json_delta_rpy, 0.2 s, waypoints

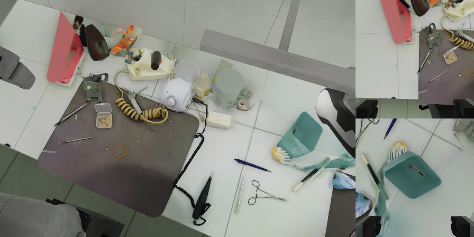R 638 -341 199, -1 -1 -100, 84 55 -1, 76. L 308 553 337, 4 0 -100, 3 -100 0, 78. Camera 112 -33 1105, 33 14 -93, 39 -92 0

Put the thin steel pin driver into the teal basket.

{"right": {"position": {"x": 3.4, "y": 0.1, "z": -3.8}, "rotation": {"roll": 0.4, "pitch": 0.1, "yaw": 0.0}, "grip": 0.99}, "left": {"position": {"x": -0.1, "y": 0.0, "z": 0.0}}}
